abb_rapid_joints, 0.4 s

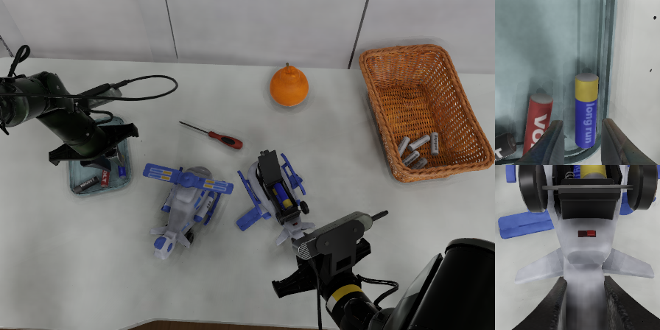R joints 58 119 -18 28 -62 4, 259 -73 61, 72 41 -56, 49 -87 0, 16. L joints 4 123 -76 -18 45 -1, 401 287 37, 4 -22 -97, 32 -92 22, 22. Camera 16 0 761, 48 4 -88, 7 -100 0
T_ROB_R: MoveAbsJ [57.8,118.6,-17.8,28.1,-62.3,4.1], vmax, fine, tool0;
T_ROB_R: g_MoveTo 15.9;
T_ROB_L: MoveAbsJ [3.5,123.3,-76.2,-17.5,45.4,-1.1], vmax, fine, tool0;
T_ROB_L: g_MoveTo 21.8;

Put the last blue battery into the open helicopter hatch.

T_ROB_R: MoveAbsJ [57.5,117.5,-18.0,28.2,-59.8,3.1], vmax, fine, tool0;
T_ROB_R: g_MoveTo 0.3;
T_ROB_L: MoveAbsJ [2.5,126.3,-76.5,-18.9,42.1,0.0], vmax, fine, tool0;
T_ROB_L: g_MoveTo 21.4;
